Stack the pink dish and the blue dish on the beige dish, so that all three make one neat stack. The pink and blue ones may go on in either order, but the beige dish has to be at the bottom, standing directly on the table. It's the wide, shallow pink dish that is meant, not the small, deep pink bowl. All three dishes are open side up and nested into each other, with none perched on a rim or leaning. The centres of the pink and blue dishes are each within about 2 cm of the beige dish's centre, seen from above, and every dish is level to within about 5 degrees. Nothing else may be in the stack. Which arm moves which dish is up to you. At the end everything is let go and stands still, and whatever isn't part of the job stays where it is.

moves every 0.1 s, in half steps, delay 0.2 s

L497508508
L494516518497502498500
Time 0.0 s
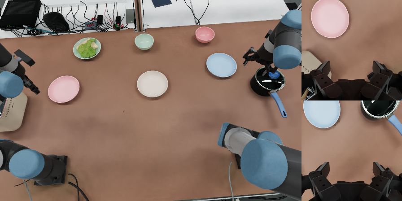C563 R617689382499600503579503439085 L358691362501600498579498439085

L486540541493504493492
L481558558490506490492
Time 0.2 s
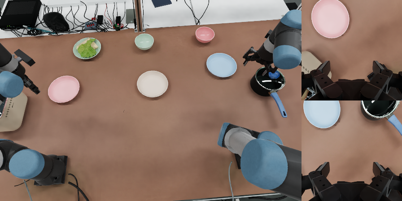C563 R618689382499600503579503439085 L358692363501600498579498439085

L472582581488506486484
L469590593486508485491
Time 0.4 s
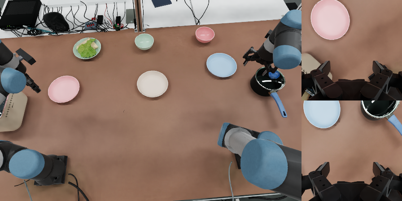C563 R618689382499600504579503439085 L357695367503600496578495438081

L463598601486508482484
L466598601484508484492
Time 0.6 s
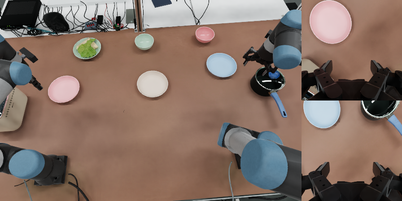C563 R618689382499600504579503439085 L354702375507599492577489437073

L466600601484508484484
L466600601484508484491
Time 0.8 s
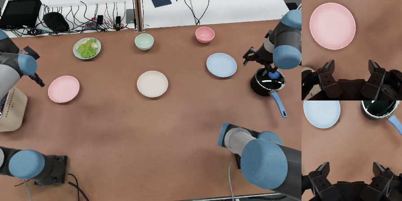C563 R618689382499600504579503439085 L351711384512598487574482435065

L464600599486508482484
L464598599486508482492
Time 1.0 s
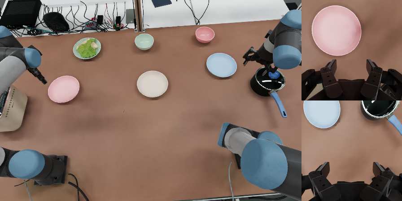C563 R618689382499600504579503439085 L348719393516597482571476434057

L466598601484508484484
L467598599484508484491
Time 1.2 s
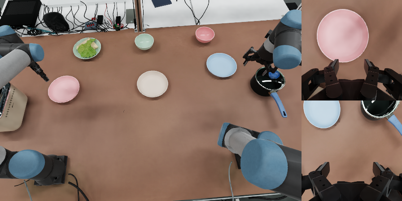C563 R618689382499600504579503439085 L345728402521595478568469434048

L470590587486508485486
L471580575488506486494
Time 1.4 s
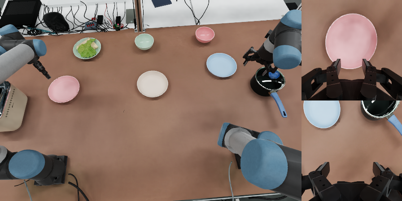C563 R618689382499600504579503439085 L342736412525593473565463433040

L480556549491504491492
L486540534493502495500
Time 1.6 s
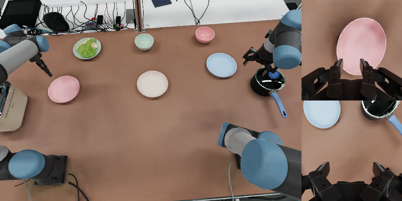C563 R618689382499600504579503439085 L339744420529591469561458433033

L495520511
L498510503
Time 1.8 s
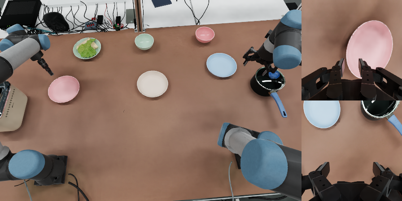C563 R618689382499600504579503439085 L338748425531589466559455434029

L499504494
L498504496
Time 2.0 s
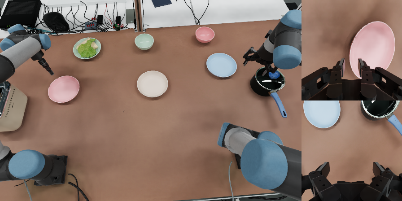C563 R618689382499600504579503439085 L337750426531589466559454434028

L498504496
L500504497
L501502496
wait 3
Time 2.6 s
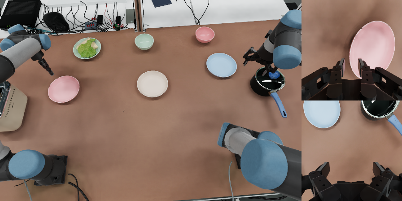C563 R618689382499600504579503439085 L337750426531589465559454434028

hold
R498510506502506501500 L502508497
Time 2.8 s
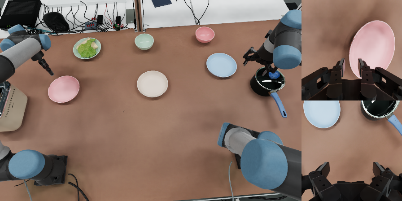C563 R618689382499600504579503439085 L337750426531588465559453434028

R495518511504510501500 L506518495
R489544526510526503492 L511536488
R483562537514538505492 L518550486
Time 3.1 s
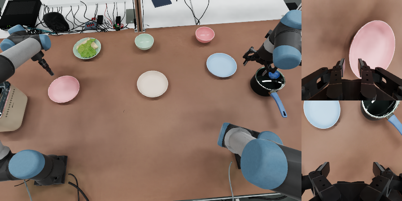C563 R617690382499600504578503438085 L337751425531588465559453434028

R477586550517552507485 L520556482
R473594555520556507491 L520552482
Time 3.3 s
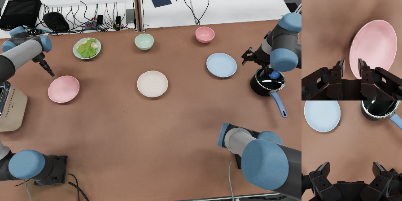C563 R616694385499600508573506432081 L338754424531589465559453434028

R471600558520558507485 L515538486
R473600559520560507492 L511528491
